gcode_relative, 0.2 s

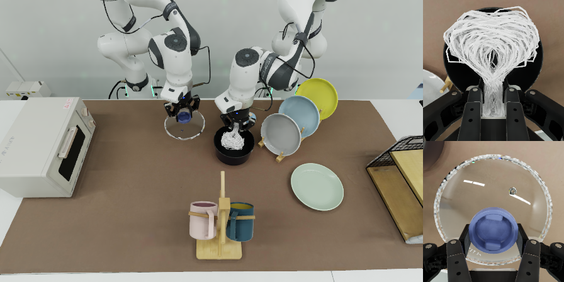R 378 -131 139, -1 -1 -100, 34 -94 1, 58. L 450 81 133, 0 0 -100, -33 -94 0, 23. Camera 1043 -39 889, -58 2 -81, 2 100 1

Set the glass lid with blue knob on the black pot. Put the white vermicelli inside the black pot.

T1 G91 G1 X0.0 Y-0.1 Z0.4 A0.0 B0.0 C0.0 S17.9
T2 G91 G1 X1.3 Y-0.2 Z-13.7 A0.0 B0.1 C-0.1 S0.3
